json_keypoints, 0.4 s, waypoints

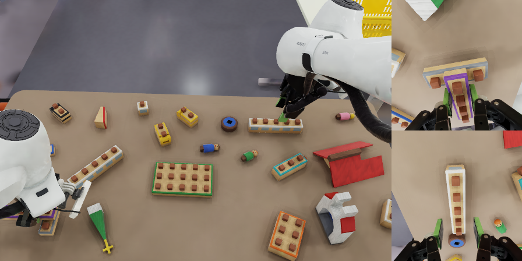R 648 -253 83, 0 19 -98, -100 0 0, 52. L 324 361 58, 1 27 -96, -100 -1 -1, 31. Camera 12 -32 778, 62 3 -78, 4 -100 0
{"right": {"points": [648.5, -276.1, 200.7, 683.8, -253.3, 82.7, 612.1, -253.5, 83.0]}, "left": {"points": [322.9, 327.7, 173.7, 298.2, 360.2, 58.0, 349.3, 361.0, 58.6]}}

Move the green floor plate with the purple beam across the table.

{"right": {"points": [648.0, -250.4, 198.7, 683.9, -248.9, 78.6, 611.9, -249.4, 78.7]}, "left": {"points": [342.9, 301.5, 203.4, 334.5, 318.8, 84.5, 352.1, 328.2, 86.3]}}
